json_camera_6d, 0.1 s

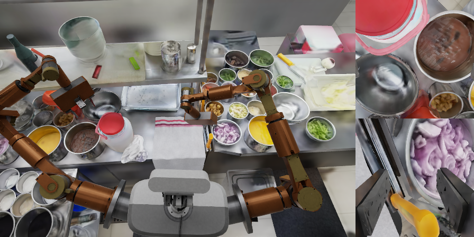R 175 36 1157, 50 33 80, 86 -3 -52, 33. L -449 -43 975, 9 59 80, -72 59 -36, 83. Camera 1154, 0 -51 -86
{"right": {"position": [0.175, 0.036, 1.157], "rotation": [0.149, -0.943, 0.298, 0.856, -0.028, -0.516], "gripper": 0.033}, "left": {"position": [-0.449, -0.043, 0.975], "rotation": [0.687, 0.543, -0.482, -0.720, 0.595, -0.357], "gripper": 0.083}}

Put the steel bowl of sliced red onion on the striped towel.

{"right": {"position": [0.179, 0.037, 1.160], "rotation": [0.144, -0.944, 0.298, 0.859, -0.030, -0.512], "gripper": 0.032}, "left": {"position": [-0.446, -0.041, 0.976], "rotation": [0.684, 0.547, -0.483, -0.723, 0.594, -0.352], "gripper": 0.084}}
